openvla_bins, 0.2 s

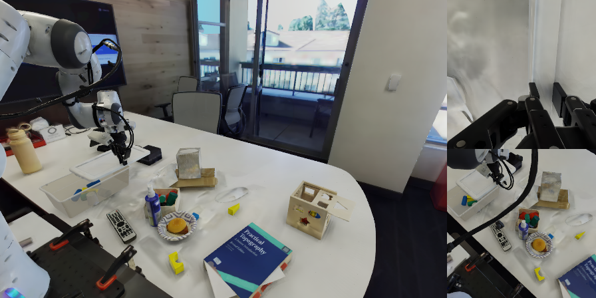R -492 65 1066, 0 90 44, -85 -23 47, 21. Camera 669, 0 -90 -43

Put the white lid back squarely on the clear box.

116 136 110 128 128 128 0
